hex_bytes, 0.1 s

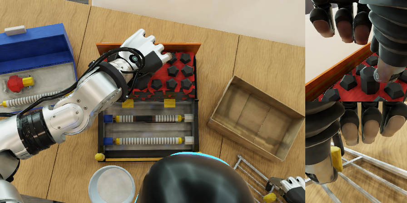R 281 817 -81, -52 83 -17, 3 -18 -98, 28, tips -12 -85 136, -12 -126 138, 0 -89 87, 13 -92 84, 29 -94 79. L 22 696 174, 12 99 0, 69 -8 72, 35, tips -9 82 143, -10 129 146, 3 86 87, 16 91 87, 32 92 84. Camera 879, 3 99 16, 100 -3 0

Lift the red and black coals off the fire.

7FC803800800800800A068008008008008008008008008008008008008008008008008008008008008008F3800800800800800800800800800800800800800800800
